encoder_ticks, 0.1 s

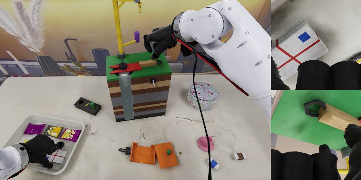R joints -36 -61 53 -89 -35 -2 56, 578 -66 326, -6 42 -90, -99 -15 0, 30, tips -33 -125 207, -20 -154 204, -30 -119 117, -5 -123 123, 0 -119 94. L joints 76 -8 -28 -105 46 4 2, 346 350 20, -5 -9 -99, 98 -20 -3, 58, tips -24 104 223, -12 172 215, -11 112 130, -3 124 111, 16 121 105. Camera 71 -10 673, 69 2 -72, -2 -100 -4
1642,1355,2646,1036,1651,2020,2680,30,-33,-125,207,-20,-154,204,-30,-119,117,-5,-123,123,0,-119,94,2910,1952,1728,855,2577,2096,2073,58,-24,104,223,-12,172,215,-11,112,130,-3,124,111,16,121,105

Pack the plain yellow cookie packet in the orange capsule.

1642,1355,2646,1036,1651,2020,2680,31,-33,-125,207,-19,-153,204,-30,-119,117,-5,-123,123,0,-119,94,2895,2005,1711,817,2577,2062,2084,60,-24,104,223,-12,171,215,-11,112,130,-3,124,111,16,121,105
